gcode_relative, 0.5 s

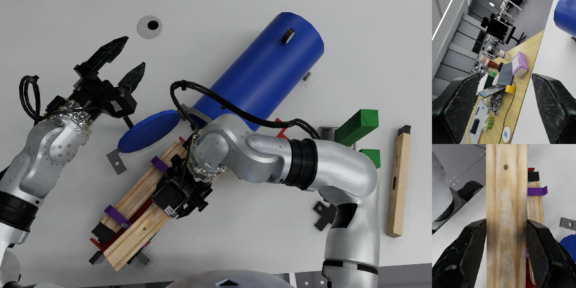R 173 87 203, -41 53 -74, 73 68 9, 35. L 395 131 285, 79 -60 -14, -40 -33 -86, 49. Camera 123 12 839, 23 -1 -97, -4 -100 0

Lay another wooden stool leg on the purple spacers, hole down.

T1 G91 G1 X-2.3 Y16.9 Z-31.4 A-7.5 B-2.3 C3.1 S20.3
T2 G91 G1 X1.0 Y1.1 Z-1.3 A-0.6 B0.4 C-0.1 S50.3
